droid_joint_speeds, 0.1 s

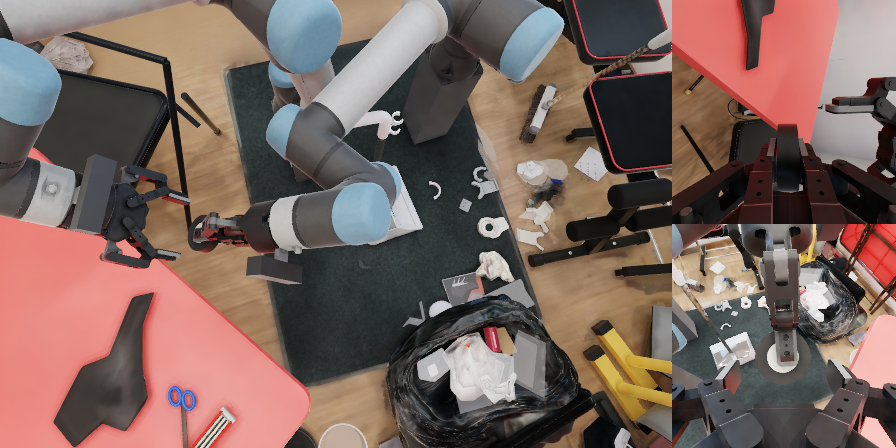R joints -247 -80 55 -36 -60 -141, 401 -527 959, 29 59 -75, 91 -41 2, 77. L joints -239 -53 48 -132 -131 -54, 421 -492 928, -27 -81 -52, -23 -47 85, 17. Camera 604 -340 1583, -20 7 -98, 33 95 0

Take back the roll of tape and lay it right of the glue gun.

[0.08, -0.13, 0.34, -0.25, 0.04, 0.09, 0.18, 0.00, 0.00, 0.00, 0.00, 0.00, 0.00, 1.00]
